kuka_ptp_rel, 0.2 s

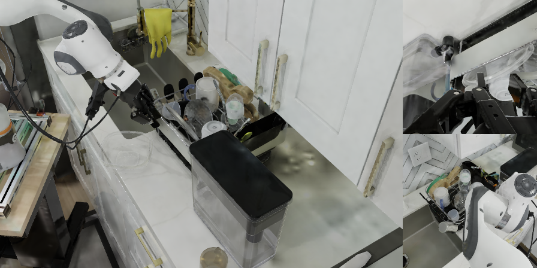R joints 2 -9 -20 -124 16 145 -30, 605 -169 230, 53 4 -85, -3 100 3, 30. Camera 807 -1160 1106, -5 73 -68, 100 8 1

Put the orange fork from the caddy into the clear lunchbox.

PTP_REL {A1 1.48, A2 4.84, A3 -1.19, A4 1.92, A5 21.48, A6 6.63, A7 -19.81}
GRIP(29.7)
